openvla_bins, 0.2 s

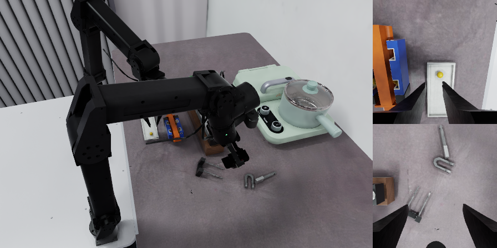R 115 83 686, 26 63 73, 27 68 -68, 73. L -115 -4 876, 0 74 67, -97 18 -19, 22. Camera 687, -1 -70 -71

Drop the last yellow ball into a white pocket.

128 128 128 128 128 128 208 120 136 138 128 128 128 69
